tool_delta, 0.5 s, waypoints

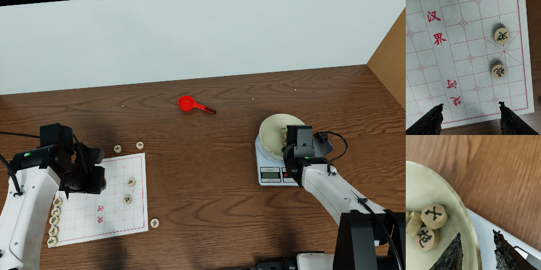R 305 721 341, 43 74 52, 54 25 -81, 25. L -316 659 223, 1 99 17, 100 0 -6, 38. Camera 813, -2 87 50, 100 2 0

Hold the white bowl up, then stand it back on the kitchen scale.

R501500500500500500489 L500500500500500500499
